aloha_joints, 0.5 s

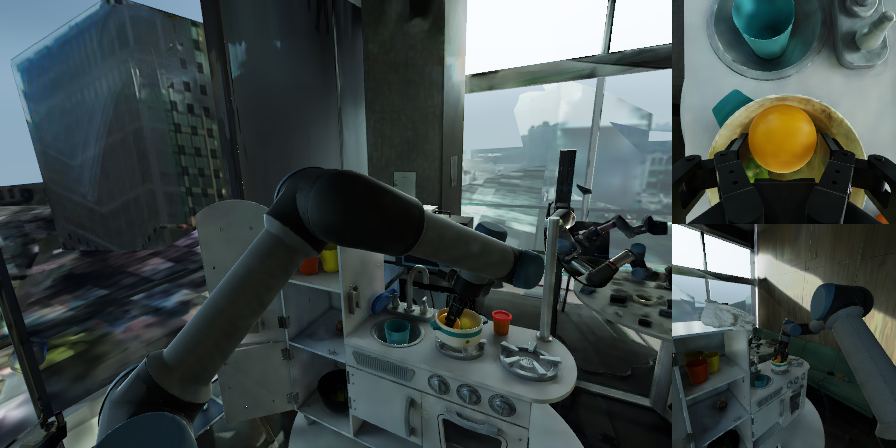R joints -203 -42 67 -108 -73 -115, 762 -97 73, 0 32 -95, 100 2 0, 60. Camera -84 -367 585, 77 60 -24, 60 -80 -7
[-3.540, -0.728, 1.171, -1.882, -1.274, -2.005, 0.71]

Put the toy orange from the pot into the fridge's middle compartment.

[-3.567, -0.743, 1.244, -1.990, -1.180, -1.779, 0.71]
